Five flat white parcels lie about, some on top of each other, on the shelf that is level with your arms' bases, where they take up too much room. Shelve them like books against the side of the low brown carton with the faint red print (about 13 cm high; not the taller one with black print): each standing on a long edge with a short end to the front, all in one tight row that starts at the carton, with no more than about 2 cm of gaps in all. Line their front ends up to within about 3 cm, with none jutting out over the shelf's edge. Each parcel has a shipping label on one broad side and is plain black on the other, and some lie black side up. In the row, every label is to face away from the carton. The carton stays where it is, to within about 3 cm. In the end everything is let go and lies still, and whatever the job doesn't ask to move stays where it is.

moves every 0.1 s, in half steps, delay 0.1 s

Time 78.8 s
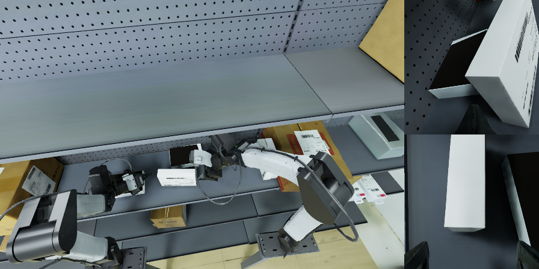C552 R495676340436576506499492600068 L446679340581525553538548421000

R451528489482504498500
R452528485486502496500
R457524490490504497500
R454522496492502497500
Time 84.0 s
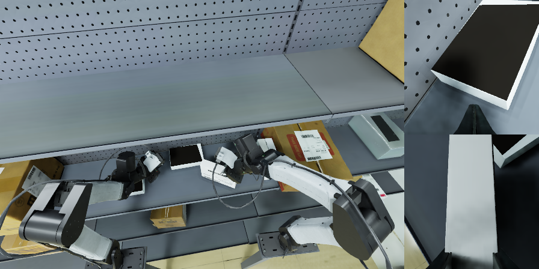C552 R521677340449581527545499589027 L455686358557549566563525427000

R561478540514554500490 L502496516
R561476544516556500490 L502496512
R560474548518558500490 L501498506
R562474549518560500490 L502498502
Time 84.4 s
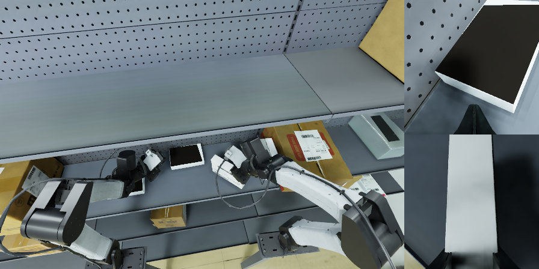C552 R530678342460583539565496576027 L455686359556549566564526427000

R566474547518560500490
R568476548518562498490 L502498502
R571476546519562496490 L502496502
R573478546519562496490
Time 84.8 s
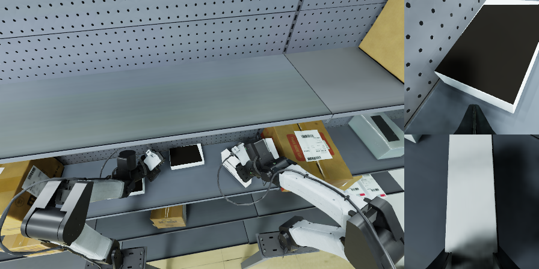C552 R538678346473582550582492557027 L455686359556550566563526427000

R577478545519562496490 L500496502
R579478543519564494490
R579478541519564494490
R574482536517552496490
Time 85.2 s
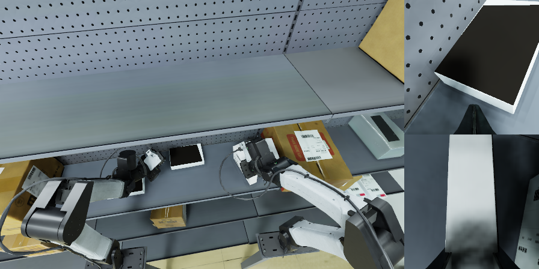C552 R548678350493581558595488529027 L455686359556549566563526427000

R568486531515540496490
R557486526514528498490
R545486522514518498490
R540486519512512498490
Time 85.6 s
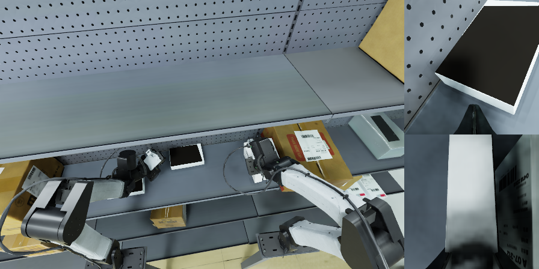C552 R554679353501580560598487516027 L455685359556549566563526427000

R536488515510510497490
R529492512509506495490
R521496509509504495490
R517498508509502495490
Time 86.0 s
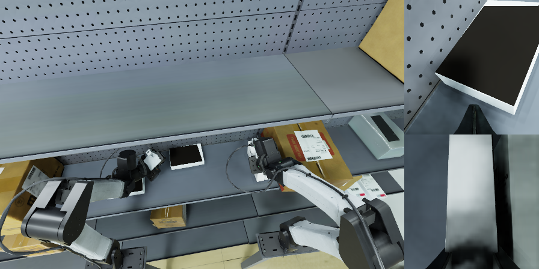C552 R558680354503579561598487511027 L455685359556549566563526427000

R517498508506502497490
R517500506506502497490
R516500504504502497490
R514498504505502495490
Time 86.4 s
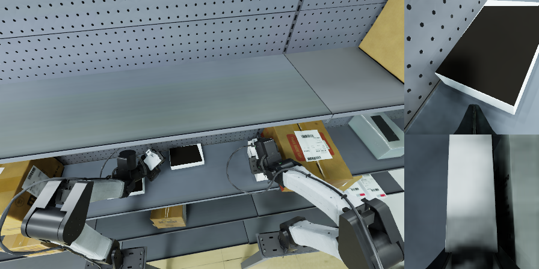C552 R558681355503578563599487511027 L455685359556549566563526427000

R514498502503502494490
R514496502503502494490
R514496502503502494490
R514496502503502494490
R514498502503504496490
R514496502
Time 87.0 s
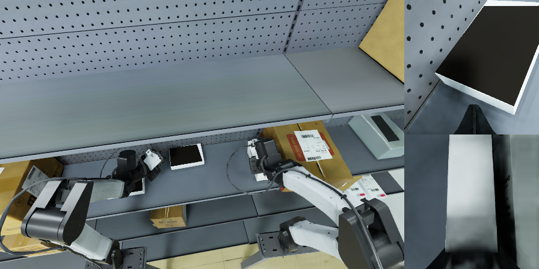C552 R558681355503577563598487512027 L455685359556549566563526427000

R512498502
R510498499
R508498499
R508498499
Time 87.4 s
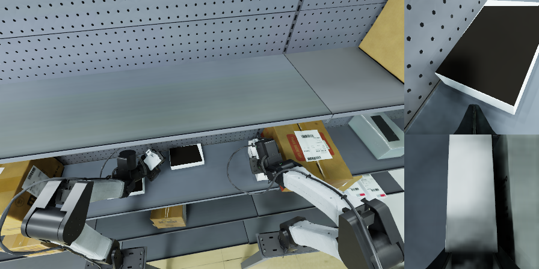C552 R559681355504577564598487511027 L455685359556549566563526427000

R508498501
R506498501
R506498501
R506498501
R506498501
R506498501
R506498501
R504498501
R504498501
R504498501
R504498501
R504498501
hold
R504498501500500498514
R502498500500500498513
R502498500500500498512
R488500500499496506500
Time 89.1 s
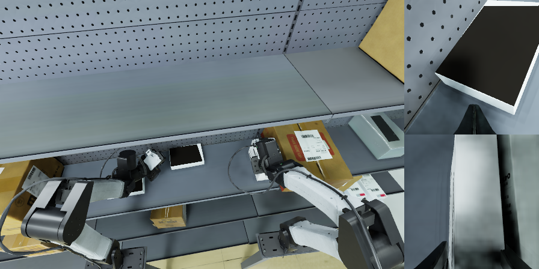C552 R562681355508577564598482508038 L455685359556549566563526427000

R484500500501496508500
R484500500501496508500
R484492500501496508500
R482484502501496508500
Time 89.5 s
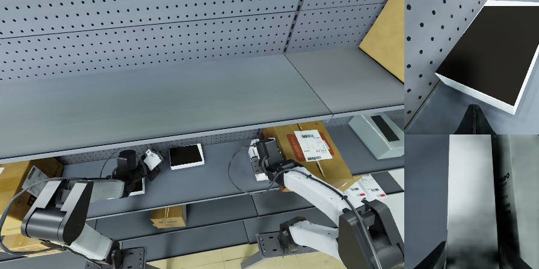C552 R562680355509577564598482508039 L455685359556549566563526427000

R480460501503496506500
R475438503505496507500
R467410504511496506500
R462398501515496506500
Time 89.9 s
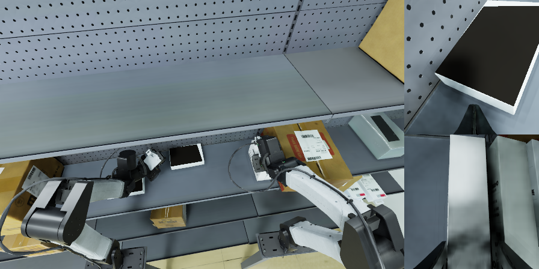C552 R561674355509576565598481508039 L455685359556549566563526427000

R434428495517494506500
R418464493515496506500
R422494494511496506500
R426510508509488511500
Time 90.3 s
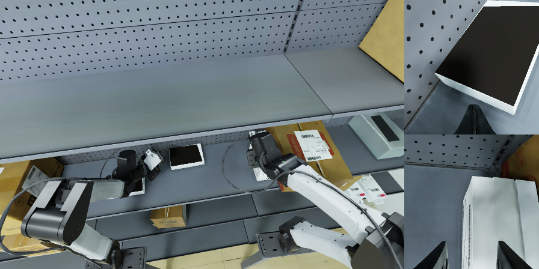C552 R552663354507569572597480511039 L455685359556549566563526427000

R427518520510478517500
R413526531511464524500
R403538531509452525500
R391536532508442527500
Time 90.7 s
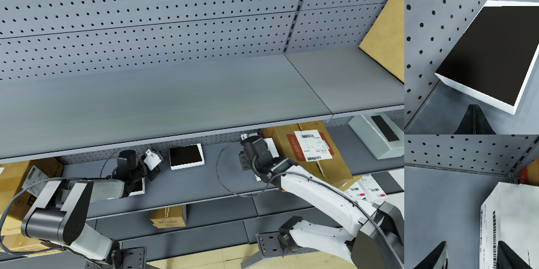C552 R545667355500568574597481518039 L455685359556549566563526427000

R385530533510438530500
R385524533512436530500
R383522531514436530500
R381520528514434530500
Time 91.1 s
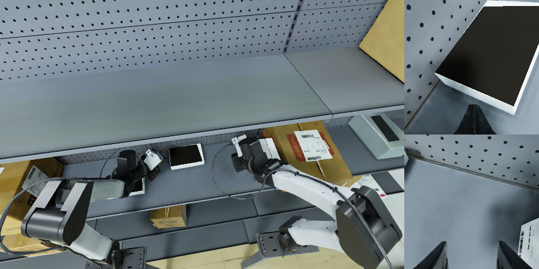C552 R534675360478567571591488539039 L455685359556549566563526427000

R382518524514434532500
R384514523514432532500
R389510517514436532500
R408496512514446528500
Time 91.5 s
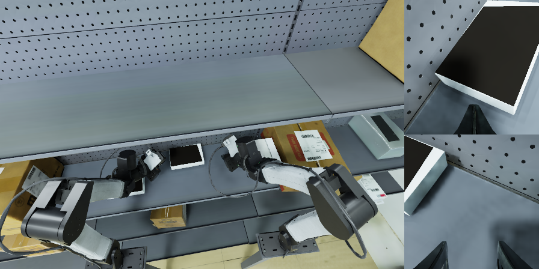C552 R523683364456564563580495560039 L455685359556549566563526427000

R414482511516452528500
R420472513519456527500
R424478512515460524500
R432484507511462522500
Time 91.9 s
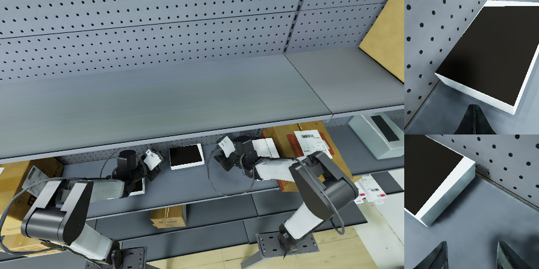C552 R514686366441558555567499574039 L455685359556549566563526427000

R441486502509466519500
R447486501509470519500
R452488500508472517500
R454488498508472517500
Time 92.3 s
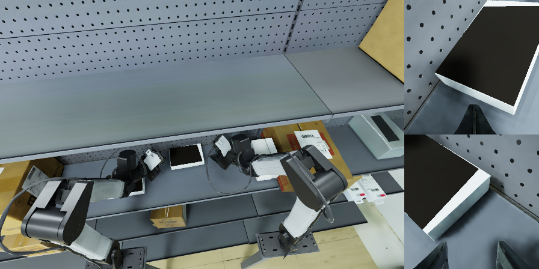C552 R511687368435556551561500579039 L455685359556549566563526427000

R454488498508474517500
R458488496506476517500
R462488495506478515500
R467486493504482513500
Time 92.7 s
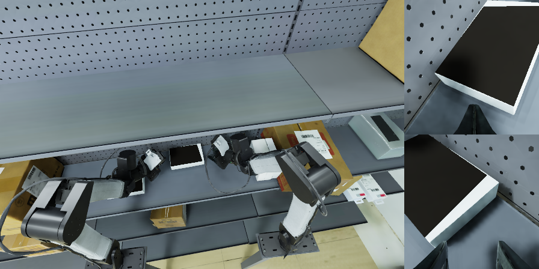C552 R508688368431554548557500582039 L455685359556549566563526427000

R471484492504484513500
R473486492504484513500
R473488490504484513500
R473488492505484511500
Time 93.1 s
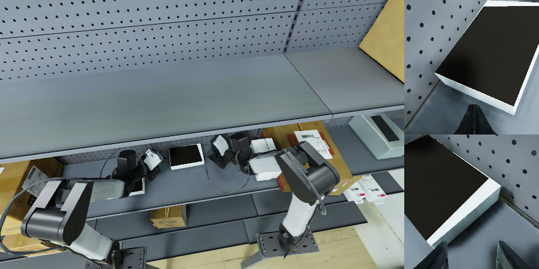C552 R507687369429553547556500583039 L455685359556549566563526427000

R477490493503488510500
R483490494501490508500
R489492494501494504500
R495496495
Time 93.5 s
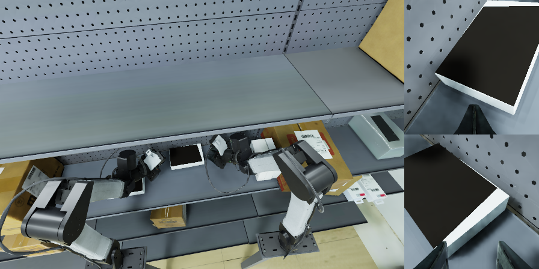C552 R505686368425549545552501586039 L455685359556549566563526427000

hold
hold
hold
R502516500498500500461 L502516500
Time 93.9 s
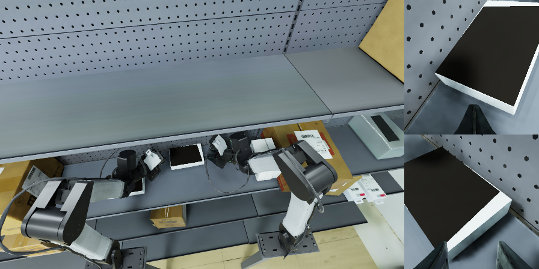C552 R504685368424548544551501586039 L455685359556549566563526427000

R502532500500500500461 L504530501
R500544498498500500483 L504544499
R499544496 L505556495
R499538494 L505556491
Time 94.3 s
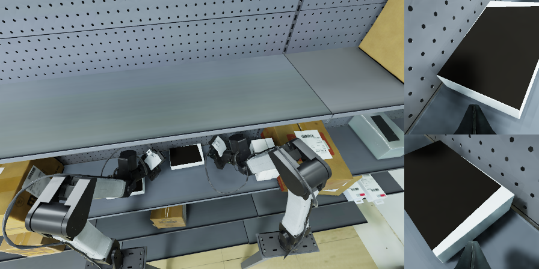C552 R504690369424548543550502586000 L456687361557548567563527428000

R501532492 L505548491
R503530492 L503542490
R503526490 L501538490
R499526490 L501538490
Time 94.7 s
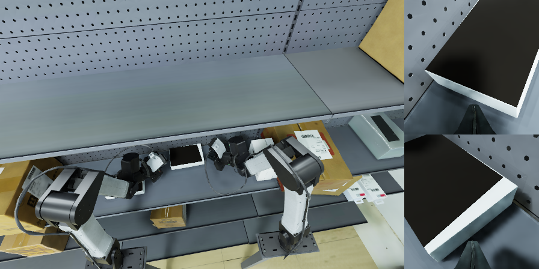C552 R504693369424548544550501586000 L457691361557547567563528427000

R498526488 L504540488494498501500
R496530487 L506544489494498501500
R498526486 L502540488492496501500
R502520488 L498534488492496501500
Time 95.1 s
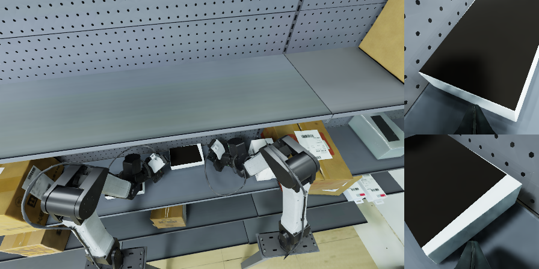C552 R503695369423547544550501587000 L458693361558546567562528427000

R503514490 L494528487492494501500
R505514491 L494530487492494501500
R506516489496504497500 L494530487492494501500
R506516489496504497500 L494530487492496503500
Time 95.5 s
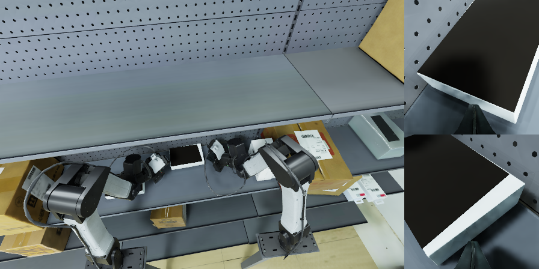C552 R502696369423547544550500587000 L458693361558545567562528427000

R505514491496504497500 L496528487492496503500
R503510496 L497516494494498501500
R502504500 L499510496
L498504500
